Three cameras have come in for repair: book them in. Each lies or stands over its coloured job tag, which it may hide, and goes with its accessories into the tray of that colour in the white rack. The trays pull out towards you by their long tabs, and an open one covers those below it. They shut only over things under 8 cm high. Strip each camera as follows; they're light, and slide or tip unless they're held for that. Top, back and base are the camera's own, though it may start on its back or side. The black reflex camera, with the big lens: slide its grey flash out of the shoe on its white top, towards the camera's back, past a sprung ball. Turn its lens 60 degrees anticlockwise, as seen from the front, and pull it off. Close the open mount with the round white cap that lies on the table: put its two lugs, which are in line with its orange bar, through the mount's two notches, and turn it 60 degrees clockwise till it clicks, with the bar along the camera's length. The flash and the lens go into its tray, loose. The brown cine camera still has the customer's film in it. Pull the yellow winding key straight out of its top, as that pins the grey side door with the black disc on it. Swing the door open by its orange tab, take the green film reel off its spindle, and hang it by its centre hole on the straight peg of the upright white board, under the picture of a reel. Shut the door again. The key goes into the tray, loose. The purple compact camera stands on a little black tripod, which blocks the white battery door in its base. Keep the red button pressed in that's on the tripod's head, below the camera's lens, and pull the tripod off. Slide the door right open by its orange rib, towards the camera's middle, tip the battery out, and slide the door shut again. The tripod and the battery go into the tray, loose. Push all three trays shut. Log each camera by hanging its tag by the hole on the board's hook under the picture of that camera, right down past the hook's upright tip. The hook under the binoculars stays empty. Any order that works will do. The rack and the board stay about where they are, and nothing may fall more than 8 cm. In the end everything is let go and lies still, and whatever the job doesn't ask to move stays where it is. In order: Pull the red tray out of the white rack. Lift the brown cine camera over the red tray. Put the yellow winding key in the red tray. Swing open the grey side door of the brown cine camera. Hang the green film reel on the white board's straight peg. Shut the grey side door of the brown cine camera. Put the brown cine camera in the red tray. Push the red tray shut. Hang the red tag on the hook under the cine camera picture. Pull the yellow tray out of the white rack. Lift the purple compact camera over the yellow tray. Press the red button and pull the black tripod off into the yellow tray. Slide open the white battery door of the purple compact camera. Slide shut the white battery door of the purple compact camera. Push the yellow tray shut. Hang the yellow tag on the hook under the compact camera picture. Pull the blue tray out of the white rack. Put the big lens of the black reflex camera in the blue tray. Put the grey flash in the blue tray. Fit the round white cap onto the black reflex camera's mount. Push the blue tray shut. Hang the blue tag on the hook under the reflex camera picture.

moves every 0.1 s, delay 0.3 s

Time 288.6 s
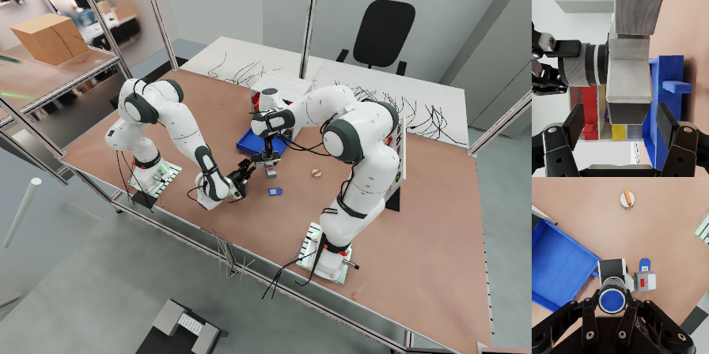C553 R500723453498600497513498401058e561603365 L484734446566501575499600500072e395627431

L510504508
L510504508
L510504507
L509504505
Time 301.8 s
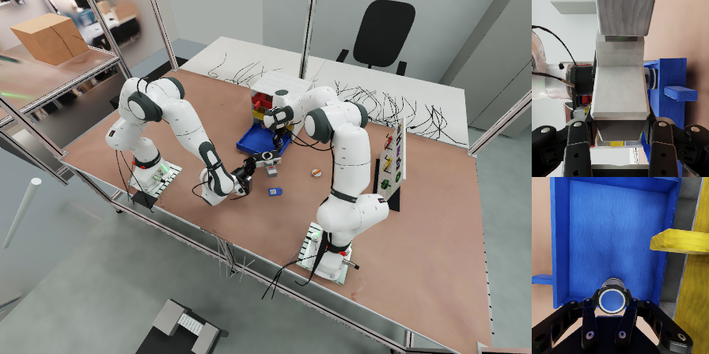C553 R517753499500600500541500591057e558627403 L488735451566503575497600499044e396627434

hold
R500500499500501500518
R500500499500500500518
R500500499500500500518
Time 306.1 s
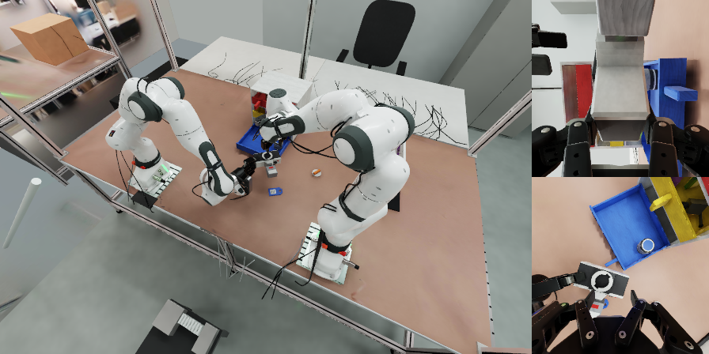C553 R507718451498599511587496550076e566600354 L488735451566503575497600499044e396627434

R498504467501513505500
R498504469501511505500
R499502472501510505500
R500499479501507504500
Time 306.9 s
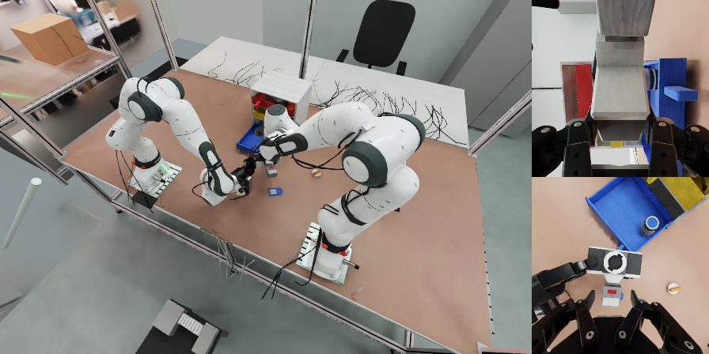C553 R504722437497599515594498533076e568599344 L488735451566503575497600499044e396627434

R500504489500508504500
R500504490500507504500
R500502491500505503500
R501500493500504503500
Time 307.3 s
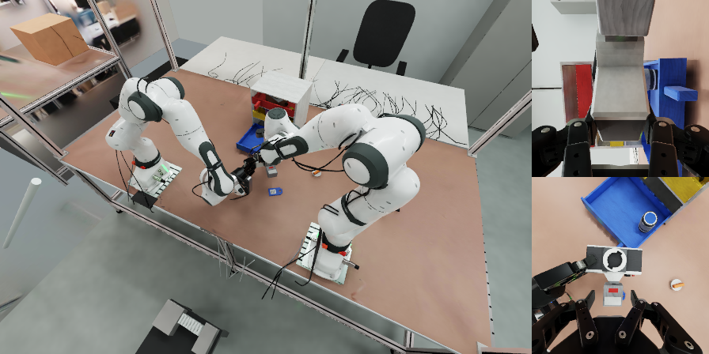C553 R504724436496599515596499528076e568599343 L488735451566503575497600499044e396627434

R501498494500503502500
R502497495500502502500
R502497495
R502497496
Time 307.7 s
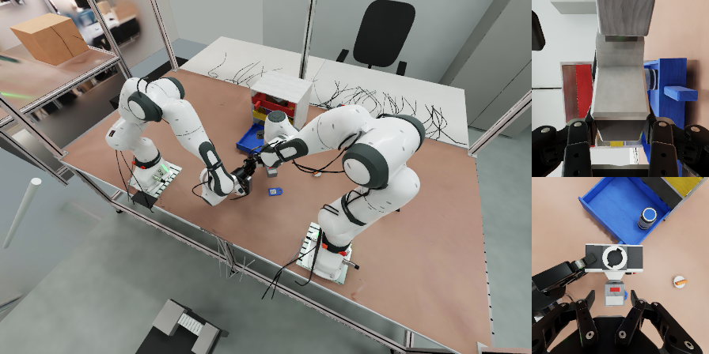C553 R504725435496599516597500524076e568599343 L488735451566503575497600499044e396627434

R503497496
R503497497
R503497498
R502497499
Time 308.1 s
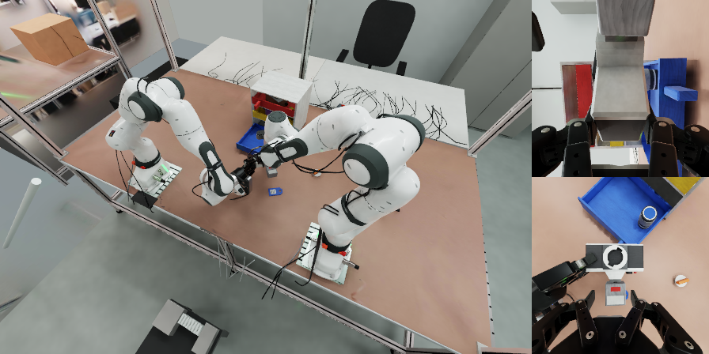C553 R503725434495599516597502523076e568599343 L488735451566503575497600499044e396627434

R501499500
hold
hold
hold
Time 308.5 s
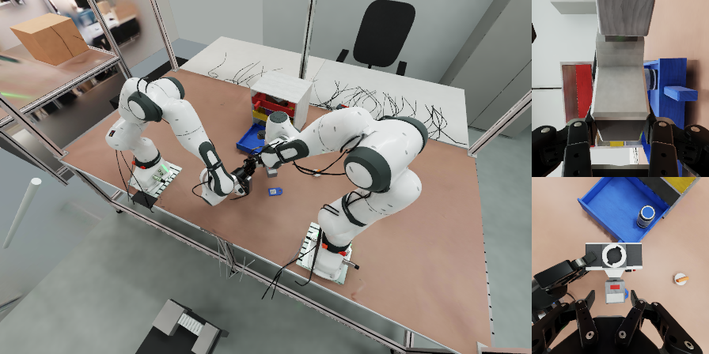C553 R504725433494598516598502522076e569599341 L488735451566503575497600499044e396627434

hold
hold
hold
hold
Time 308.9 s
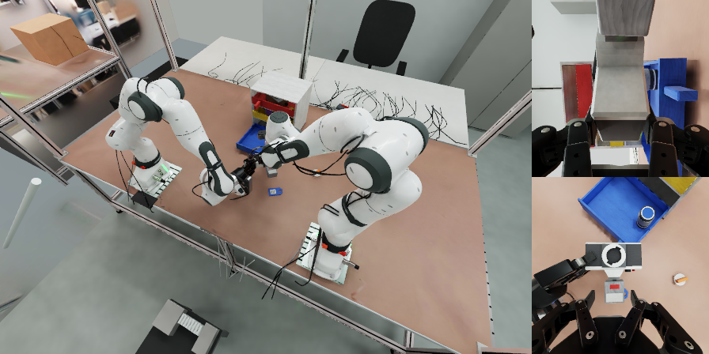C553 R504724433494598516597502523076e569599340 L488735451566503575497600499044e396627434

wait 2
R499513504501499501500
R499525507502497501500
R499535508502497501500
R499540508
R500531507
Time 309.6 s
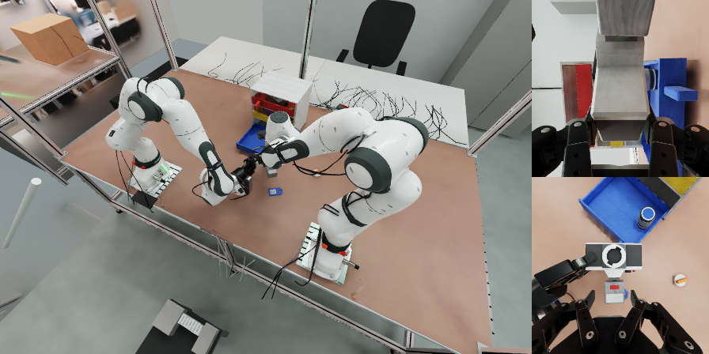C553 R504725434493598517597502523076e569599341 L488735451566503575497600499044e396627434

R499522506
R499514505
R498507505
R498504505
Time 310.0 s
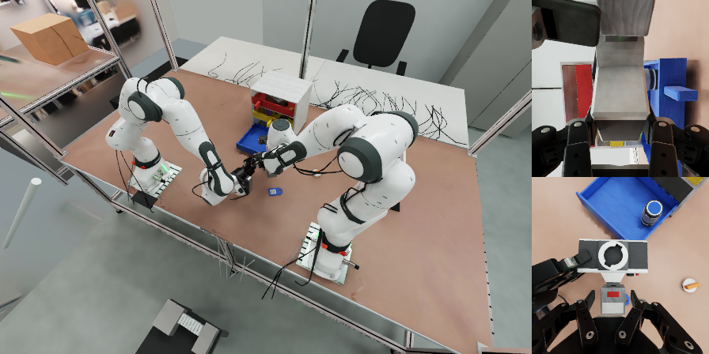C553 R504734435491598518597504525076e566599348 L488735451566503575497600499044e396627434

R498503505
R498503504
R498503504
R498503504
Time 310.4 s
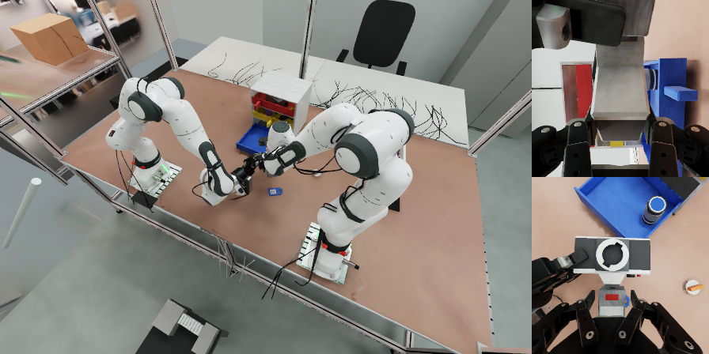C553 R504737435491598517596504526076e565600351 L488735451566503575497600499044e396627434

R498503504
R498503504
R498503504
R498502503
R498501503500500500460
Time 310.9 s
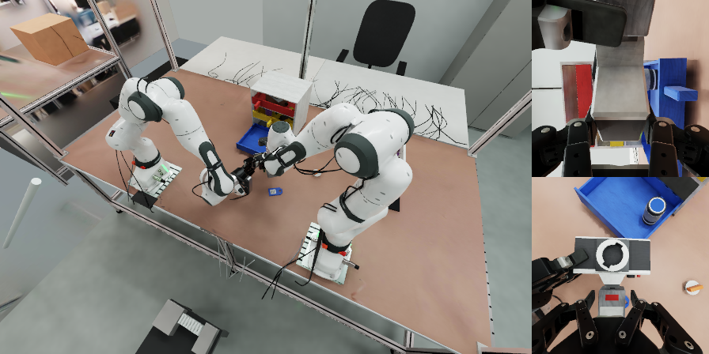C553 R504737436492598518596503526076e565600351 L488735451566503575497600499044e396627434

R499499502500500500460
R500499501500500500460
R500499500500500500460
R501499500500500499460
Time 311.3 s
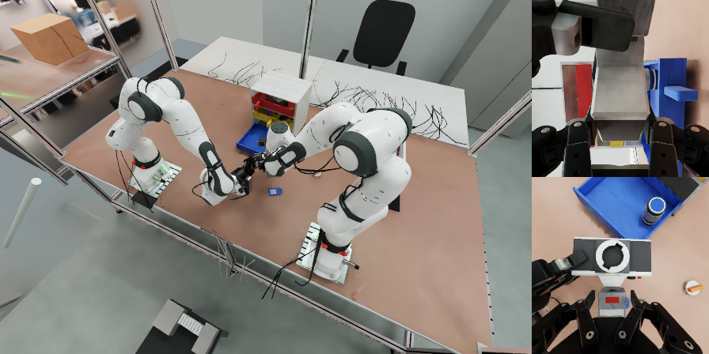C553 R504738436492598518597503526067e565600353 L488735451566503575497600499044e396627434

R501499500500500499460
R501499500500500500460
hold
hold
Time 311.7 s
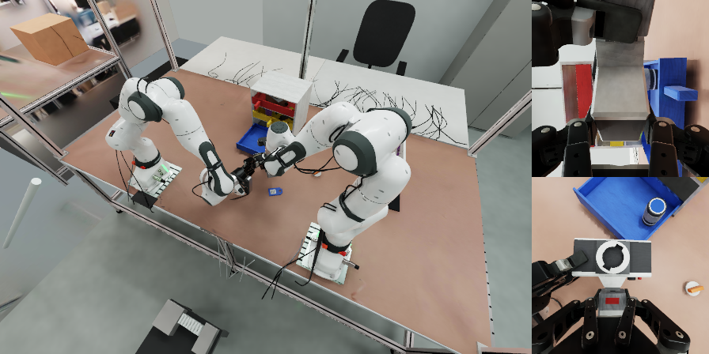C553 R504738437492598518597503526051e564600353 L488735451566503575497600499044e396627434

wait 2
R500503499
R500507500
R500511500
R500515500
R500518500
R500519499 L501498499
R501518499 L502496499
R502519498 L503494498
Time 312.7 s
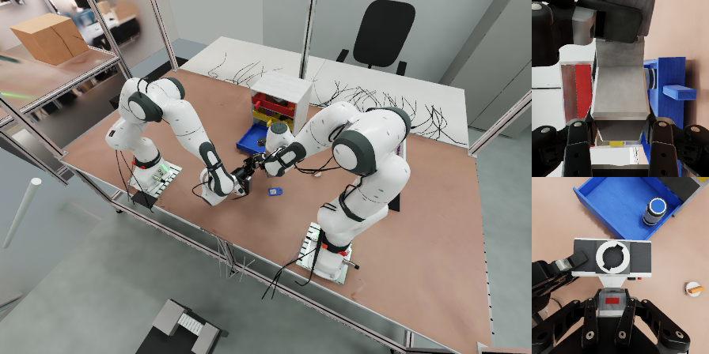C553 R503739437492598519597502526051e564600354 L488736451566503575496600499044e397628434

R502520498 L503493498
R502520498 L503492498
R502519497 L503491497
R502518497 L503491497
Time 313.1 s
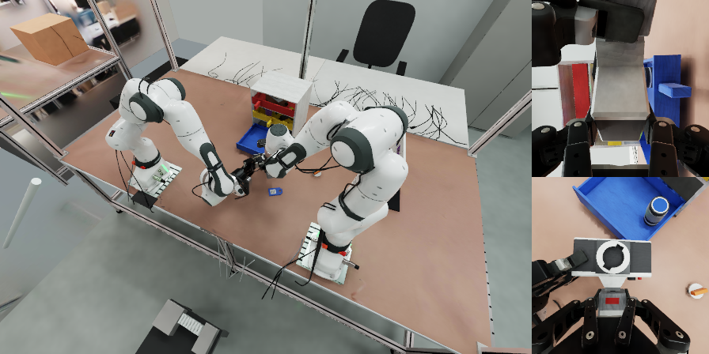C553 R503740437492598520596502526051e564601356 L487737452566504575495600499044e397628434

R502518497 L503491497
R501516497 L502492497
R498510498 L498503499
R498504499 L494513503500500503490
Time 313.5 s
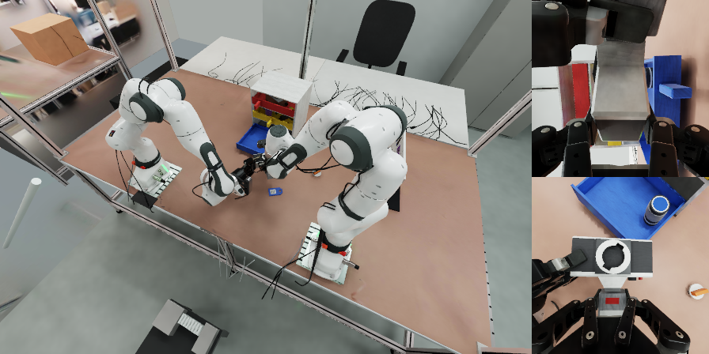C553 R504742437493598519597502526051e563601358 L488735452566503575497600499044e397628434

L492519506500499504490
R499496502 L493518506500499504490
R500495501 L496515505500499503490
R501496500 L499510505
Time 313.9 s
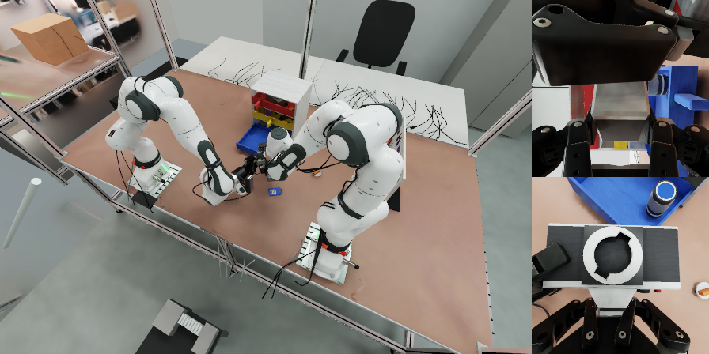C553 R504747436492598517597503526051e562602362 L490731450566501575500600498044e395626434

R502497499 L501505504
R502498499 L503501503
R502498499 L503499501
R502498499 L503498500
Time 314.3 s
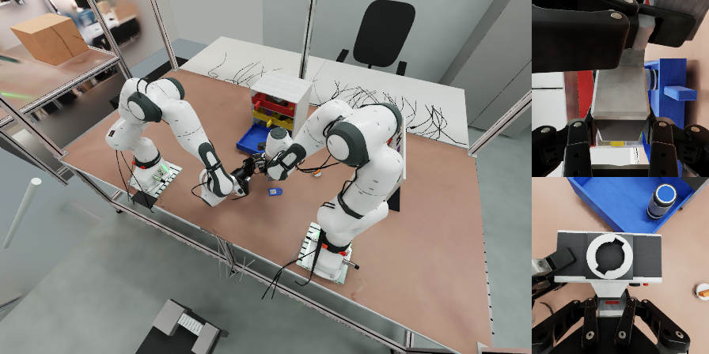C553 R503746437492598518597503526051e562602362 L487735451566503575497600499044e396628434

R502498499 L503498499
R502498499 L501499499
R502498498
R502499498
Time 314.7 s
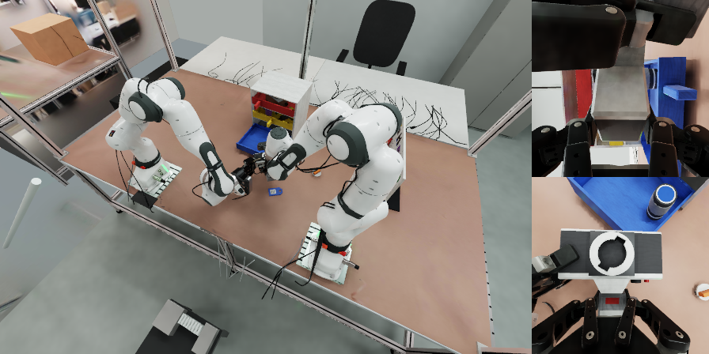C553 R503746437492598518597503526051e562602362 L488735451566503575497600499044e397628434

R503500497
R503501497
R502501497
R502501498
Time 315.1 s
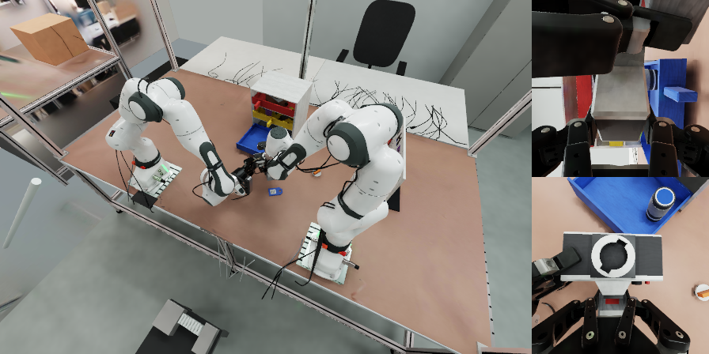C553 R503745437492598519597503526051e563602361 L488735451566503575497600498044e397628434

hold
hold
hold
hold
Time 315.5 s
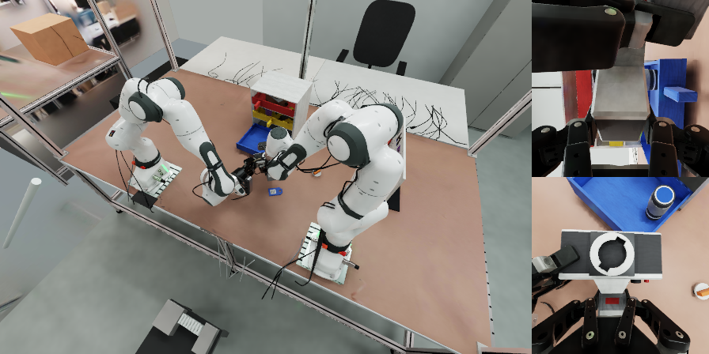C553 R504746437492598518597503526051e563602361 L488735451566503575497600498044e397628434

hold
R503500485
R507500471
R507500470
R505482474500505501490
R503465482500511501490
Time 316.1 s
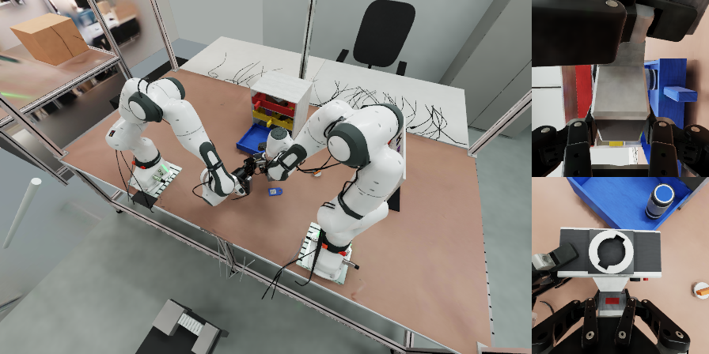C553 R504746435493598518597502526051e563601360 L488735451565503576497600498044e397628434

R502449505499515501490
R501440524499518501490
R498448538499517501490
R494461546499515502490
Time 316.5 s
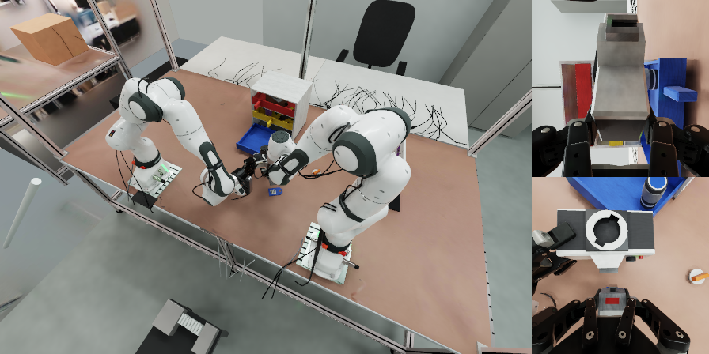C553 R507743429495598517598501520051e565600351 L488735451565503576497600498044e397628434

R492475550497513503490
R492489540496509503490
R491497543496508502490
R489502547496508502490
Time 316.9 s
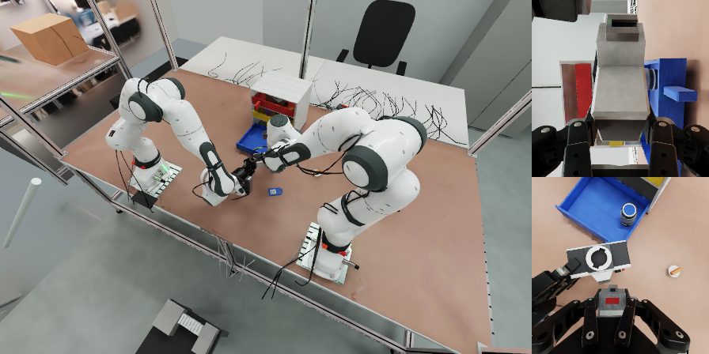C553 R509726437499598520600500504051e568599342 L488735451565503576497600498044e397628434

R488503554496509501490
R489505547496507501490
R489508550496507501490
R489511553497507501490
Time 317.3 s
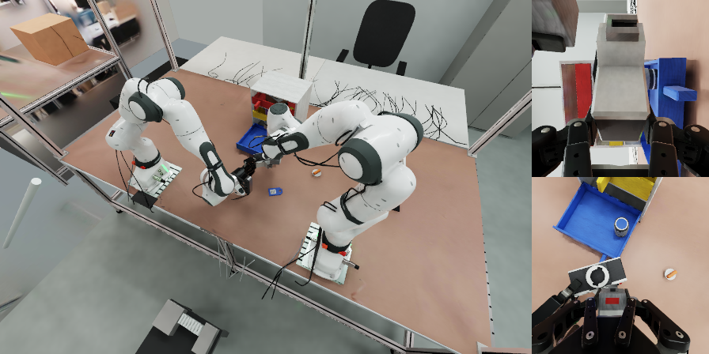C553 R510721447500598520600501495051e567599347 L488735451565503576497600498044e397628434

R490513557497508500490
R490513548497506501490
R490519549497507501490
R490524550497508501490
